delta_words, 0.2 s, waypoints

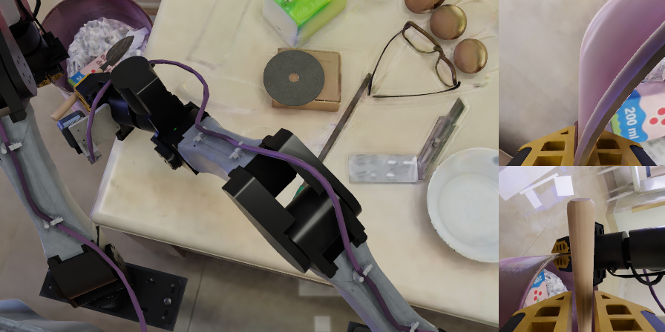R -280 820 358, -85 38 37, -19 -87 45, 10. L -392 947 451, -5 100 0, 84 4 55, 3. Camera 1311, -1 96 28, 100 1 0

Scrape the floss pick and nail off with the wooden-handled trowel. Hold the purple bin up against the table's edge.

R right 30 up 58 away 3 tipaway 3 cw 3 tipright 3 close 10 L right 7 up 3 near 2 tipnear 1 cw 2 tipright 1 close 3
